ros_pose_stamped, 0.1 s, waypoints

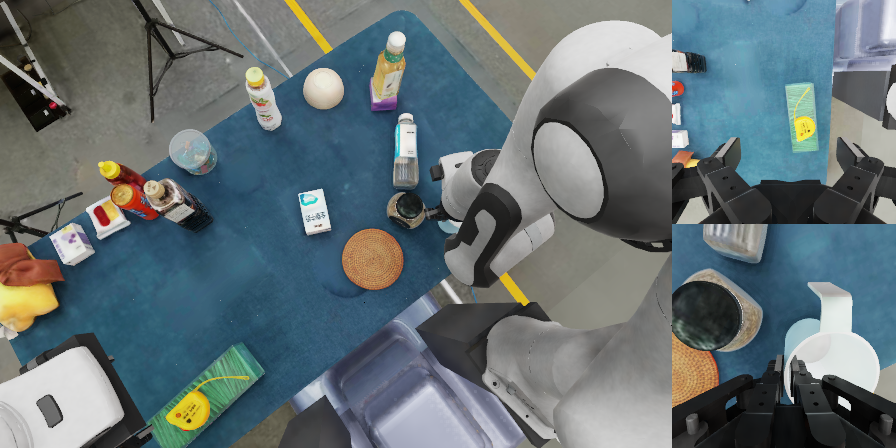R 299 -335 117, -2 -6 -100, -40 -91 6, 6. L 331 252 514, 1 -1 -100, -100 -2 -1, 85. Camera 276 -6 985, 17 -12 -98, -57 -82 0
right_pose: {position: {x: 0.2992, y: -0.3345, z: 0.1170}, orientation: {x: 0.978, y: -0.204, z: -0.002, w: 0.032}}
right_gripper: {position: 0.0056}
left_pose: {position: {x: 0.3309, y: 0.2521, z: 0.5141}, orientation: {x: -0.714, y: 0.700, z: -0.004, w: 0.000}}
left_gripper: {position: 0.0849}

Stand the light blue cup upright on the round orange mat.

right_pose: {position: {x: 0.3024, y: -0.3124, z: 0.1970}, orientation: {x: 0.952, y: -0.304, z: -0.008, w: 0.027}}
right_gripper: {position: 0.0002}
